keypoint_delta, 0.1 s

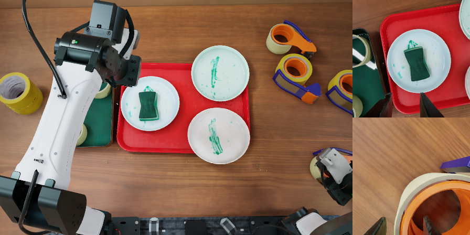R 401 840 115, -21 92 33, 74 -7 67, 34. L -132 643 338, 8 94 34, 98 -2 -20, 25. Camera 890, -1 94 33, 100 2 0

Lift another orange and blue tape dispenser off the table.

R497504503499498502493501496 L500500500504499499496500501
